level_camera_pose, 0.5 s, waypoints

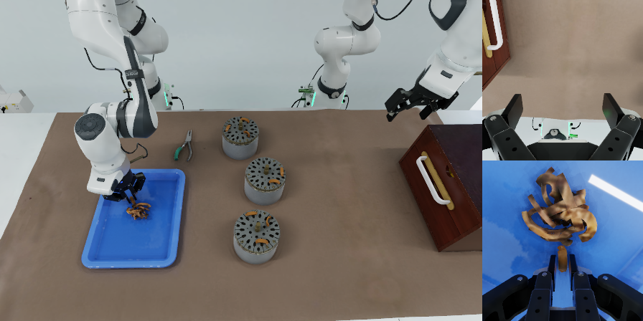R -335 845 468, 1 100 0, -82 1 -57, 17. L 442 535 543, -1 99 14, -100 0 -9, 88. Camera 865, 2 80 60, 100 -3 0
R416711367501600500418501443017 L611634386499599514400500491088

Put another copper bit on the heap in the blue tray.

R423691368500600500415500447023
